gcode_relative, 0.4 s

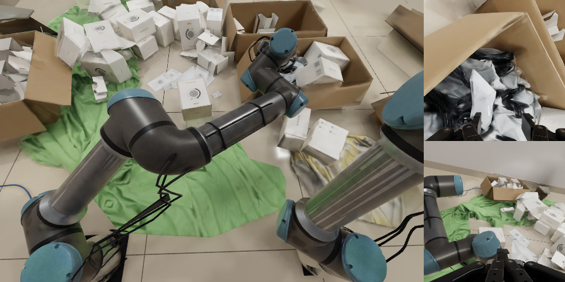R 572 -361 557, 6 83 -55, 98 5 17, 0. L 725 -321 190, 57 -33 -76, 54 -54 64, 56. Camera 69 1 751, 46 -2 -89, -3 -100 1

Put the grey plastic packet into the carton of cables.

T2 G91 G1 X-8.1 Y4.4 Z42.6 A0.0 B0.0 C0.0 S56.3
